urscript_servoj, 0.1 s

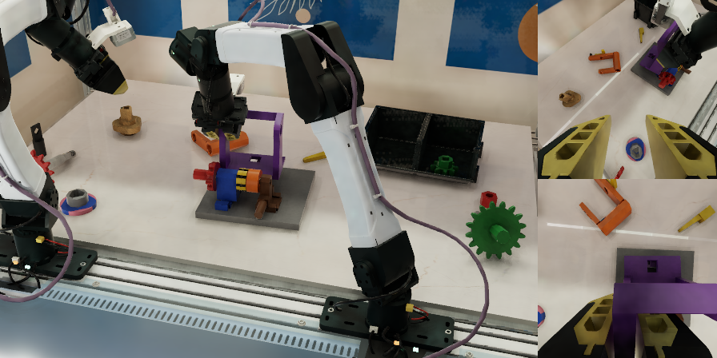R joints 56 121 108 -59 19 47, 309 61 129, 43 6 -90, 11 -99 -1, 12. L joints 9 69 67 -63 34 50, 270 252 230, 45 -49 -74, -74 -67 0, 40. Camera -816 -344 756, 82 23 -52, 27 -96 0
servoj([0.9713, 2.1051, 1.8781, -1.0318, 0.3367, 0.8233]) # right
rq_move(223) # right
servoj([0.1600, 1.1979, 1.1687, -1.0915, 0.5974, 0.8726]) # left
rq_move(144) # left

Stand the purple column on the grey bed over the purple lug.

servoj([0.9719, 2.0910, 1.8389, -0.9888, 0.4063, 0.8480]) # right
rq_move(255) # right
rq_move(145) # left
